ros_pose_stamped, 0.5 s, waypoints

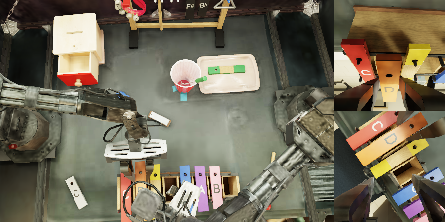R -252 25 208, 21 37 -91, 87 -49 0, 60. L -179 86 161, -60 0 -80, 0 -100 0, 28. Camera -201 6 854, 28 0 -96, -6 -100 -1
right_pose: {position: {x: -0.2524, y: 0.0251, z: 0.2079}, orientation: {x: -0.844, y: -0.491, z: -0.189, w: 0.109}}
right_gripper: {position: 0.0595}
left_pose: {position: {x: -0.1791, y: 0.0858, z: 0.1610}, orientation: {x: -0.948, y: -0.002, z: 0.319, w: 0.001}}
left_gripper: {position: 0.0276}

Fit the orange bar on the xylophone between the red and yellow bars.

right_pose: {position: {x: -0.2529, y: 0.0249, z: 0.2084}, orientation: {x: -0.845, y: -0.490, z: -0.188, w: 0.108}}
right_gripper: {position: 0.0598}
left_pose: {position: {x: -0.1786, y: 0.0873, z: 0.1426}, orientation: {x: -0.948, y: -0.002, z: 0.318, w: 0.013}}
left_gripper: {position: 0.0000}
